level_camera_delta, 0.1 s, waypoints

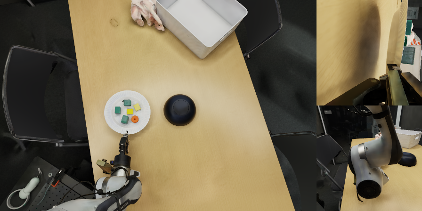R -158 1017 87, 4 30 95, 1 -95 30, 2. Camera 1078, 0 98 22, 100 0 0

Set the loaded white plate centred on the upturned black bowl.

R513475505500500499498
